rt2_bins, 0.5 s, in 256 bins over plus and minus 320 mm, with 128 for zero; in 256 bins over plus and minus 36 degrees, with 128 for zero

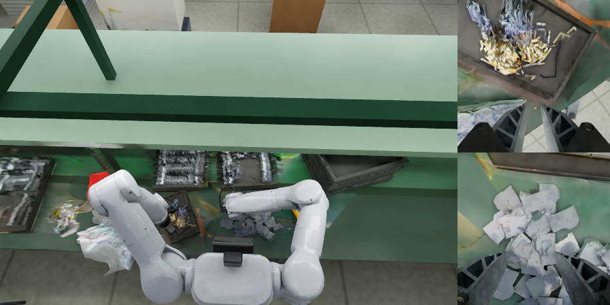R 364 -6 57, 26 -2 -96, 16 -99 7, 48. L 247 317 104, 0 1 -100, -63 -78 0, 15. Camera -103 -2 1382, 52 3 -86, 4 -100 -1

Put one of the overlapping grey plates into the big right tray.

0 120 132 127 133 130 106 109 128 128 128 128 128 128 205
